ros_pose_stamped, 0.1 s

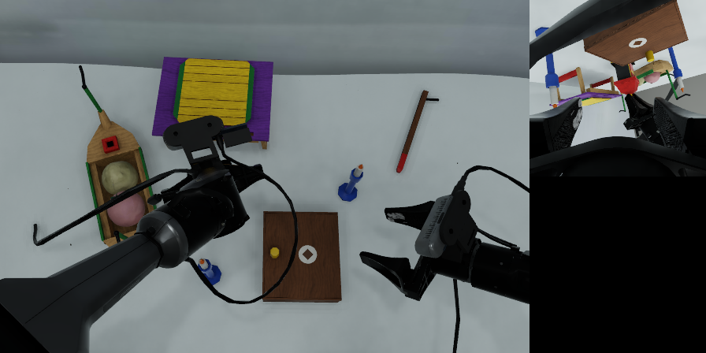R 326 -140 155, 33 79 -52, -85 49 19, 75. L 417 113 118, 48 16 -87, -33 94 -1, 13. Camera 163 18 791, 36 2 -93, 6 -100 0
right_pose: {position: {x: 0.3263, y: -0.1398, z: 0.1548}, orientation: {x: -0.397, y: 0.777, z: 0.315, w: 0.373}}
right_gripper: {position: 0.0748}
left_pose: {position: {x: 0.4169, y: 0.1135, z: 0.1181}, orientation: {x: -0.162, y: 0.952, z: 0.038, w: 0.257}}
left_gripper: {position: 0.0133}

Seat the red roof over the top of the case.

right_pose: {position: {x: 0.3264, y: -0.1398, z: 0.1547}, orientation: {x: -0.397, y: 0.777, z: 0.315, w: 0.373}}
right_gripper: {position: 0.0755}
left_pose: {position: {x: 0.4159, y: 0.1142, z: 0.1205}, orientation: {x: -0.162, y: 0.953, z: 0.039, w: 0.252}}
left_gripper: {position: 0.0255}
